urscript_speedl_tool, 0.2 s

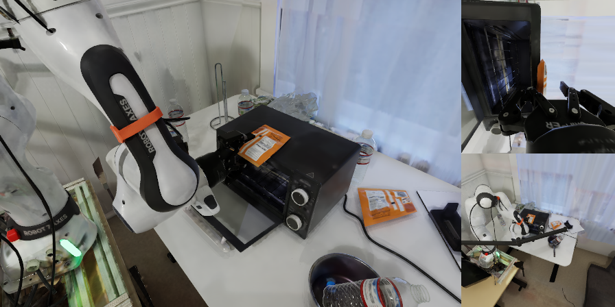R 24 405 533, 73 6 68, 5 -100 3, 63. Camera 632, -4 62 78, 100 6 0

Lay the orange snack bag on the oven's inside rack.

speedl(in_tool([0.000, 0.000, -0.002, 0.05, 0.00, 0.03]), a=5)
rq_move(173)
